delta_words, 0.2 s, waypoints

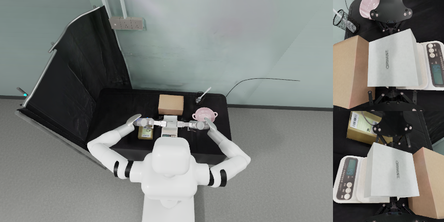R 106 1279 600, -67 64 39, 6 -47 88, 0. L -19 1278 609, 63 70 34, -5 47 -88, 0. Camera 1377, 1 87 49, 100 -1 0

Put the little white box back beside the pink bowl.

R right 9 up 2 near 5 tipaway 0 L right 14 near 5 cw 1
